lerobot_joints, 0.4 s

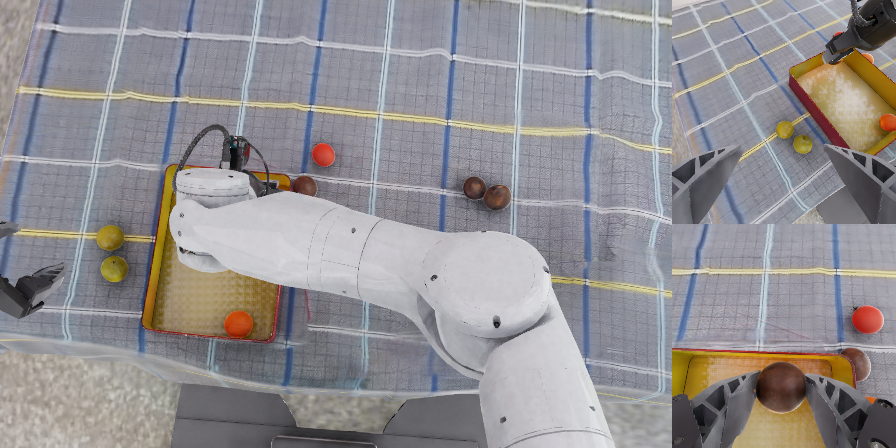R joints -27 -98 -12 -62 131 5 -66, 434 144 53, 42 1 -91, 1 -100 -1, 42. L joints 135 -46 -131 -119 -15 42 -54, 300 373 171, 49 -30 -82, -53 -85 0, 75. Camera 148 -12 1035, 25 2 -97, 10 -100 0
{"right_j1.pos": -27.3, "right_j2.pos": -98.1, "right_j3.pos": -12.0, "right_j4.pos": -62.3, "right_j5.pos": 131.2, "right_j6.pos": 4.5, "right_j7.pos": -66.5, "right_grip.pos": 53, "left_j1.pos": 135.4, "left_j2.pos": -46.0, "left_j3.pos": -130.9, "left_j4.pos": -118.8, "left_j5.pos": -15.0, "left_j6.pos": 42.4, "left_j7.pos": -53.7, "left_grip.pos": 95}

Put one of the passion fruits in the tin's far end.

{"right_j1.pos": -32.1, "right_j2.pos": -100.2, "right_j3.pos": -11.4, "right_j4.pos": -55.3, "right_j5.pos": 126.8, "right_j6.pos": 5.6, "right_j7.pos": -63.3, "right_grip.pos": 70, "left_j1.pos": 135.4, "left_j2.pos": -46.0, "left_j3.pos": -130.9, "left_j4.pos": -118.8, "left_j5.pos": -15.0, "left_j6.pos": 42.4, "left_j7.pos": -53.7, "left_grip.pos": 95}
